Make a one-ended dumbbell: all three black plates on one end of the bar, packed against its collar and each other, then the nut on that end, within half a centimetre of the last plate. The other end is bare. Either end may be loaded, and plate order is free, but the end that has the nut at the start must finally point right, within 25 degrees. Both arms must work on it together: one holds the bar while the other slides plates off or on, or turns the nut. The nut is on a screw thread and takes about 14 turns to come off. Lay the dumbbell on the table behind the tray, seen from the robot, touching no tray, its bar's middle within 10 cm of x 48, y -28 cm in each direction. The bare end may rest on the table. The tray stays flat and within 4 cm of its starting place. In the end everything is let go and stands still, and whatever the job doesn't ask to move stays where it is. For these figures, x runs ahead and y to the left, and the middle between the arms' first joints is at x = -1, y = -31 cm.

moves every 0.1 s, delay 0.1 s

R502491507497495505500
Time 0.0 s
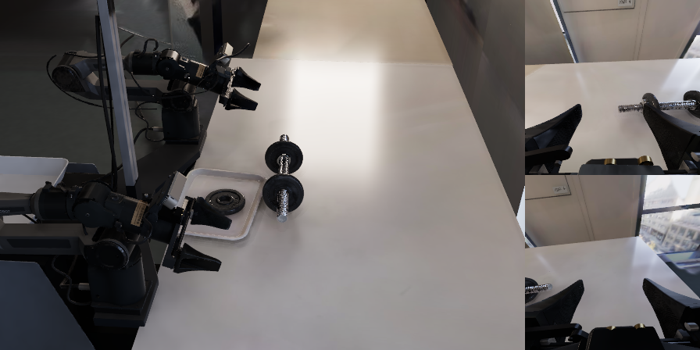C532 R482673467595531491488508401100 L497674616593536494492504400100

R503483515494489509500
R506475520492485512500
R509472521490483512500
R512473521488483512500
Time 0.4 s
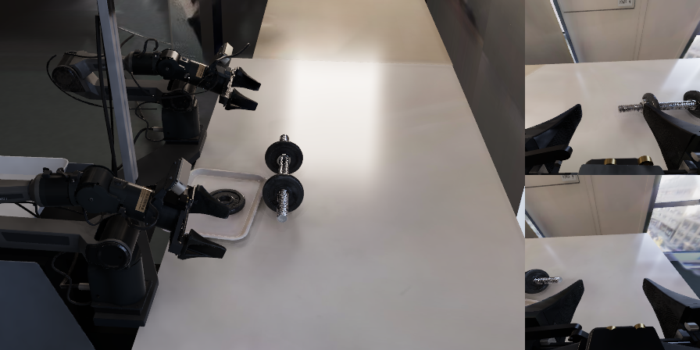C532 R484668473591542502502503400100 L497674616593536494492504400100

R513475521488483512500
R516477522488483512500
R517479523487483511500
R519481527487482511500
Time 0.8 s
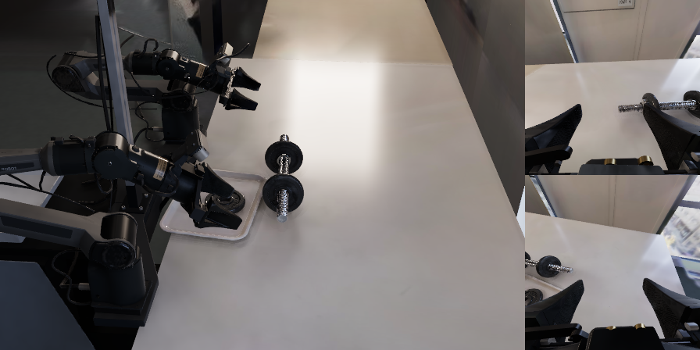C532 R488660480583555512520491402100 L497674616593536494492504400100

R520483530487482511500
R521486532487483510500
R522488532486483509500
R522491534486484508500
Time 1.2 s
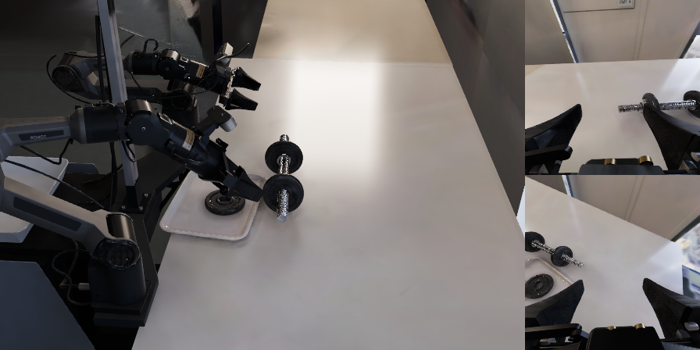C532 R495656491571567520542482411100 L497674616593536494492504400100

R522493536485484508500
R515495525489488505500
R514497525489489504462
R515500530488488504462
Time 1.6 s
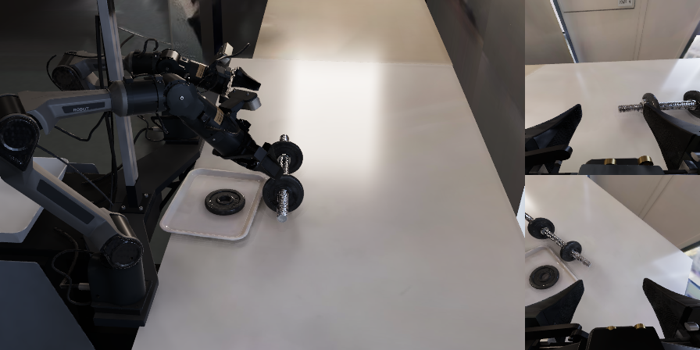C532 R501655501561576521556476421085 L497674616593536494492504400100

R513499527490489503477
R513500529490489503495
R513503533488488503500
R512503530489489503500
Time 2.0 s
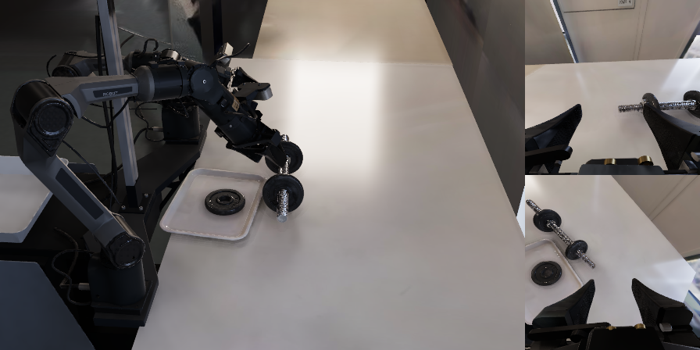C532 R505656512554581520568471432062 L497674616593536494492504400100

R510505532489488502500
R509507535488488502500
R508507534489488502500
R507509535489488502500
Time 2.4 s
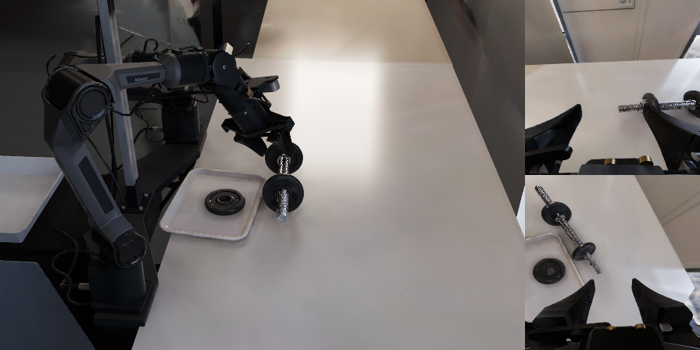C532 R507659524549586517577467445062 L497674616593536494492504400100

R505511536488488501500
R504511536488489501500
R502513537488489501500
R500515537488488501500
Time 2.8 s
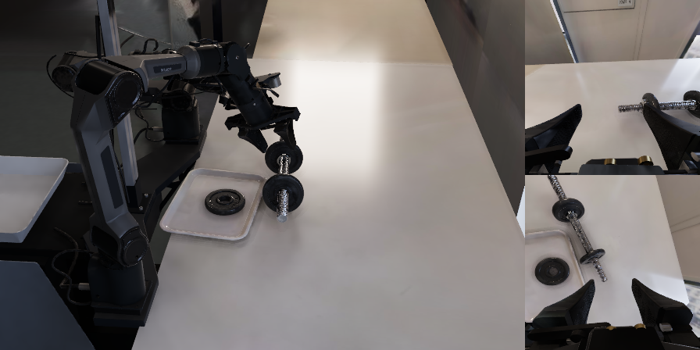C532 R508664536544589513584464460062 L497674616593536494492504400100

R499516537488488500500
R497517536489488500500
R495518536489488499500
R494518534489489499500
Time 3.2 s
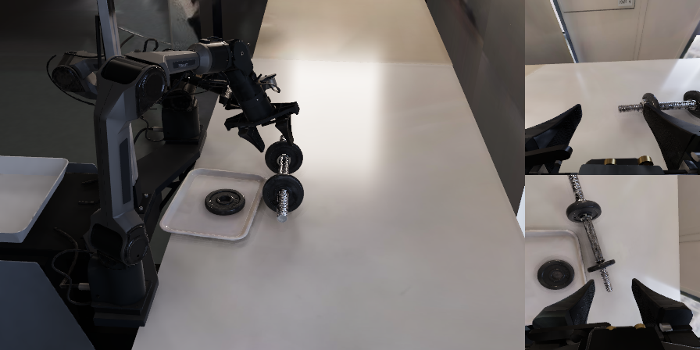C532 R506671548541591508589462475062 L497674616593536494492504400100

R496513525491492499500
R496510520493493499500
R496509517494494499500
R496508515494494498500
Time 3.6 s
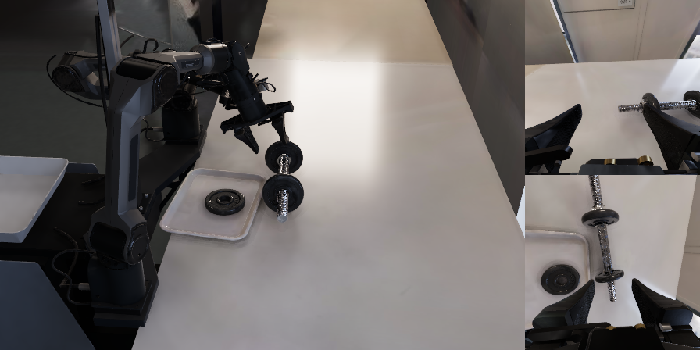C532 R504676557540592504591461486062 L497674616593536494492504400100

R497508513495495498500
R497506511495496499500
R498504509496497499500
R499502508497497499500
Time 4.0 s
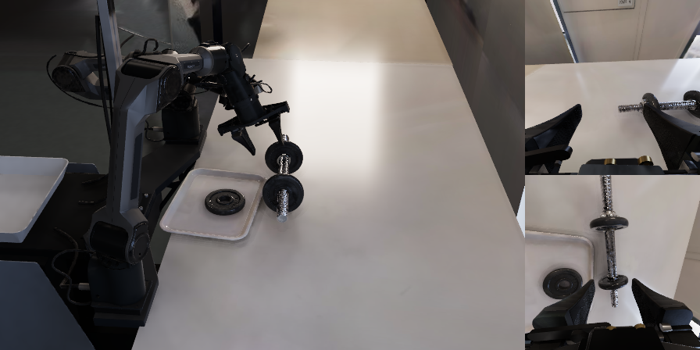C532 R502679561540592503591460492062 L497674616593536494492504400100

R499502507497497498500
R500502507497497498500
R500503507497497498500
R500501505497498499500
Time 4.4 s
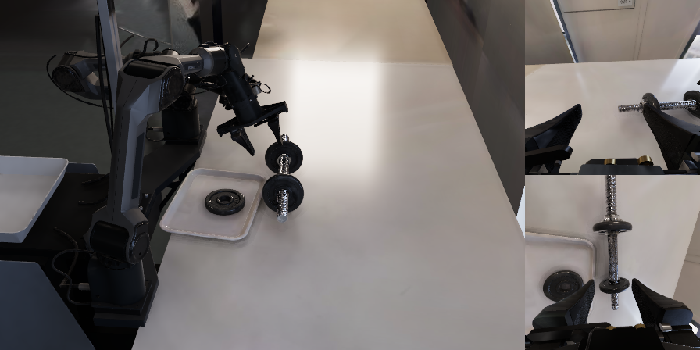C532 R501681563541591502591460495062 L497674616593536494492504400100

R501499503498498499500
R501498501
R502498500
R502498500
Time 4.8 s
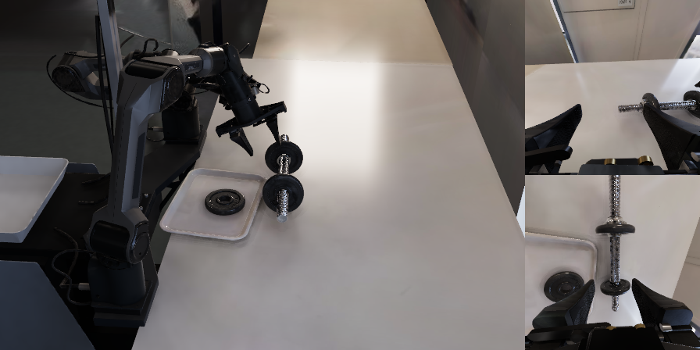C532 R501681564540591501591460496062 L497674616593536494492504400100

R502498500
R502498500
hold
hold
hold
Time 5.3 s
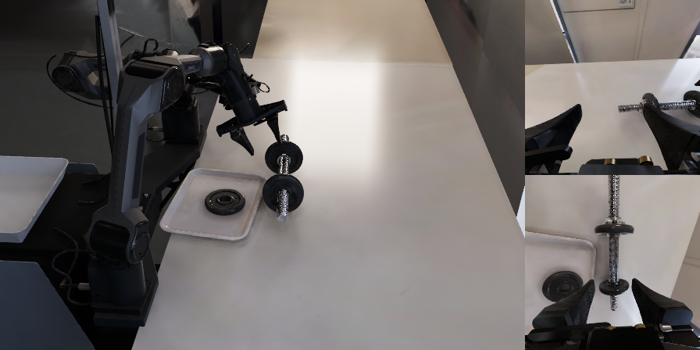C532 R501680564541591501591459497062 L497674616593536494492504400100

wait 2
R506512506499502499500
R513525510498503498500
R515528511498503497500
R517532509499504497500
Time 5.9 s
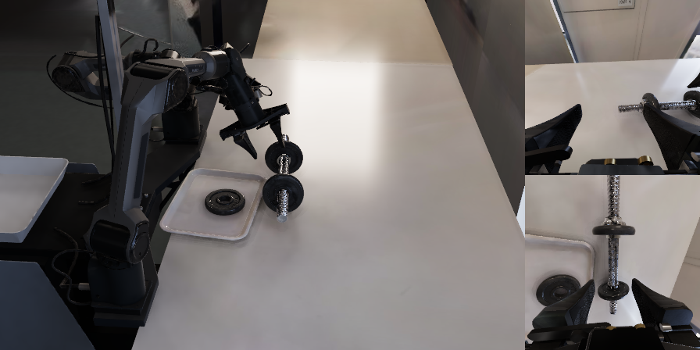C532 R504687565542591496591458498062 L497674616593536494492504400100

R518529510501503497500
R517524510502503498500
R516521506503502498500
R515517504503502499500
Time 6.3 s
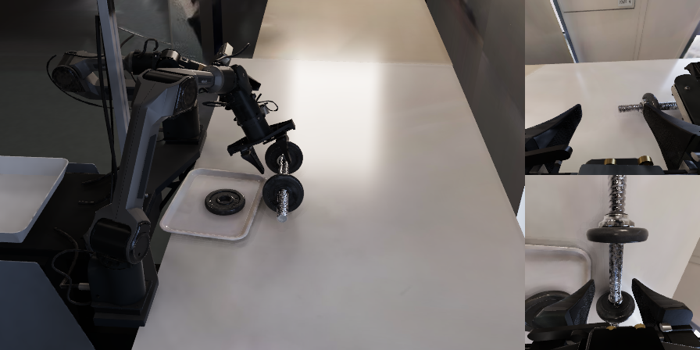C532 R508697567544590493590456497062 L497674616593536494492504400100

R514515502503501499500
R511514501
R509509501
R507508500
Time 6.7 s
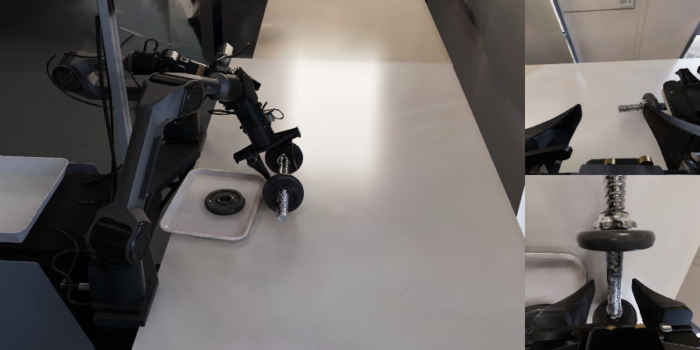C532 R511701568545589494589455497062 L497674616593536494492504400100

R507508500
R507509500
R507510499
R507510499
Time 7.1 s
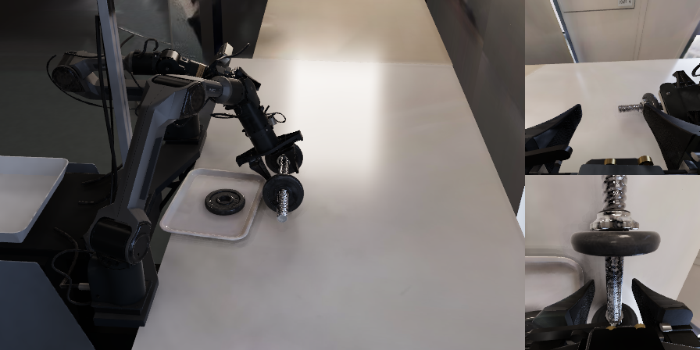C532 R512703568545589494589455497062 L497674616593536494492504400100

R506507499
R505505499502502500460
R503503499502502500460
R503502499502501500460
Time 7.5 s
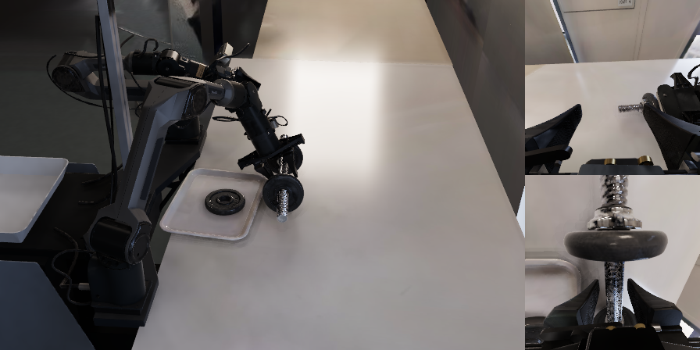C532 R513704568545589494589455496028 L497674616593536494492504400100

R503502499502501500472
R502502499502501500477
R502502499502501500477
R502502499501501500476
